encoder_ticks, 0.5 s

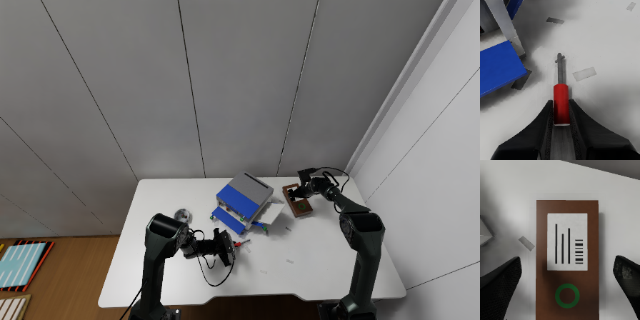R joints 3 123 -85 5 33 -15, 500 -263 88, 41 11 -91, 27 -96 0, 99. L joints -21 124 -35 50 -47 -4, 279 56 19, 27 -73 -63, -94 -34 -1, 16. Camera -84 59 985, 67 -3 -74, -3 -100 2
2080,3448,1082,2099,2425,1876,99,1806,3460,1649,2622,1511,2005,16

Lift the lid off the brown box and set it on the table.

2080,3448,1082,2099,2425,1876,100,1806,3466,1643,2622,1511,2003,0
